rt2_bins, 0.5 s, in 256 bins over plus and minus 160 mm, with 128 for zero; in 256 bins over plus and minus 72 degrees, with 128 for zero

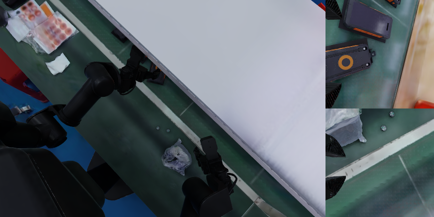R 353 -242 132, 20 27 -94, 88 -48 5, 34. L 469 226 119, 64 16 -75, 28 -96 3, 105. Camera 278 -67 944, 10 10 -99, 70 -71 0

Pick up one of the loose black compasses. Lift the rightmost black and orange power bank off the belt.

0 105 218 93 109 140 176 172 124 94 103 129 139 152 0
